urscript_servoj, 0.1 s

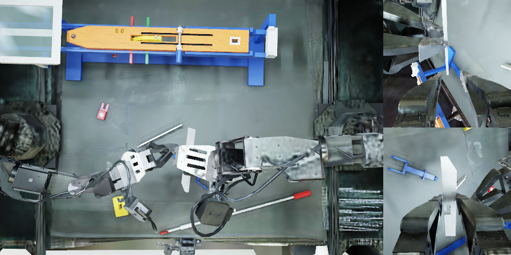R joints 3 1 8 13 53 -80, -67 -10 208, -22 46 -86, 25 88 40, 16. L joints -19 -9 36 78 32 -11, -26 30 200, 27 -83 -50, -22 45 -87, 25. Camera 10 -13 839, 2 0 -100, 0 -100 0
servoj([0.0517, 0.0176, 0.1327, 0.2320, 0.9225, -1.3899]) # right
rq_move(188) # right
servoj([-0.3396, -0.1519, 0.6300, 1.3685, 0.5637, -0.1905]) # left
rq_move(149) # left

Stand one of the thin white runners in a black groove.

rq_move(255) # right
servoj([-0.3092, -0.1041, 0.5976, 1.3879, 0.5358, -0.1975]) # left
rq_move(153) # left
